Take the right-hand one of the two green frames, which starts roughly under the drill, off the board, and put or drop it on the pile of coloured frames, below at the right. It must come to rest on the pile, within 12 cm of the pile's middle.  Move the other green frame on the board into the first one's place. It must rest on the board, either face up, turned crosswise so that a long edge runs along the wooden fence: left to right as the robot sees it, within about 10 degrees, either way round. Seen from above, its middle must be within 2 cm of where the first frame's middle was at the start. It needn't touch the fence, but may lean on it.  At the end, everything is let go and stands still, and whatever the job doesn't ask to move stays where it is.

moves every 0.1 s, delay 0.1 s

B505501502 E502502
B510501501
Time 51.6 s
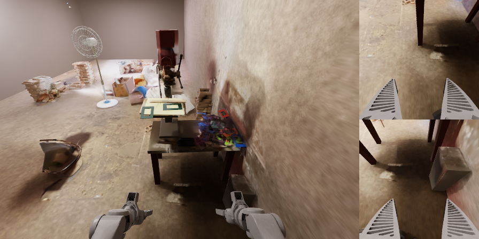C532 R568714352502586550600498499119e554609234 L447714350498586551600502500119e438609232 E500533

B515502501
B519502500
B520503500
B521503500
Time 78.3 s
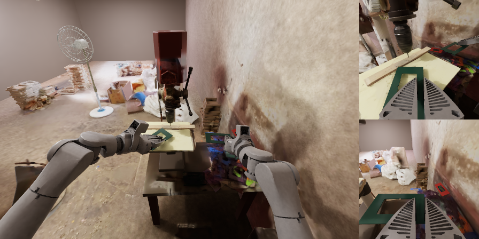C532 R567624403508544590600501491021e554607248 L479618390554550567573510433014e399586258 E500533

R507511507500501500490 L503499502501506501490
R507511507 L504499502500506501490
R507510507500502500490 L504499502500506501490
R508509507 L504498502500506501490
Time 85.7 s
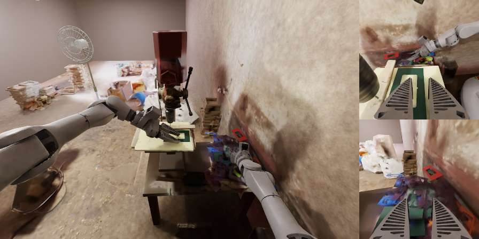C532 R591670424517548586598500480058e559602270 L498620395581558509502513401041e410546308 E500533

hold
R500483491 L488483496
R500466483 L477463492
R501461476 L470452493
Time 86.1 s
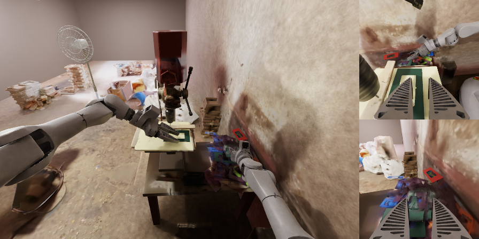C532 R591662422517548586598500481058e559603267 L494614393581558508502512401041e406544306 E500533

R501463474 L469452493
R501479483 L481470497
R501497492 L492489500
R501504496
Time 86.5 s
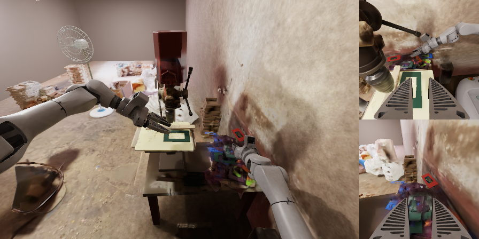C532 R591652417517548586598500481058e560606260 L486602391581558509502513401041e399538302 E500533

R501503497
R501503498
R501503498
R501503498
R501503498
R501503498
R501503498
R501502498
R501502499
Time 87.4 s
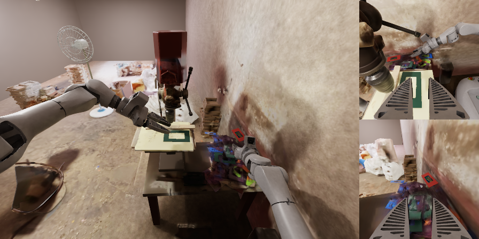C532 R591652416517548586598500480058e560606260 L486602391581558509502513401041e399538302 E500533

hold
hold
hold
hold
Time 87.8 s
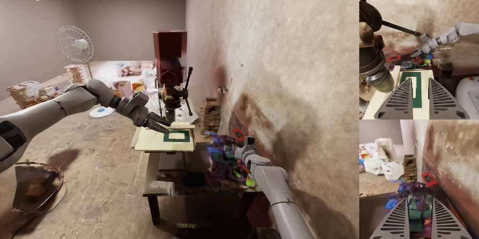C532 R591653416517548586598500480058e560606260 L486602391581558509502513401041e399538302 E500533

hold
hold
hold
hold
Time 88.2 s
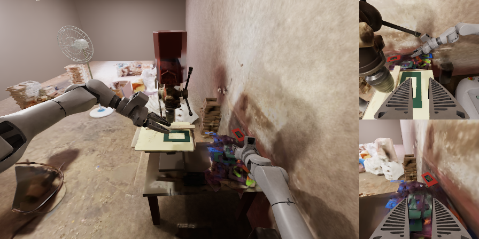C532 R591653416517548586598500480058e560606260 L486602391581558509502513401041e399538302 E500533

hold
hold
hold
hold
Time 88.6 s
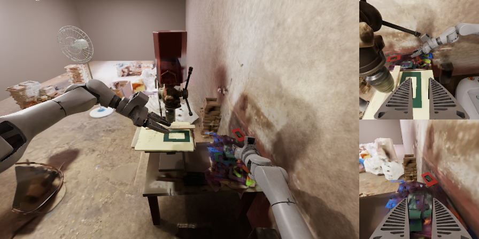C532 R591653416517548586598500480058e560606260 L486602391581558509502513401041e399538302 E500533

done
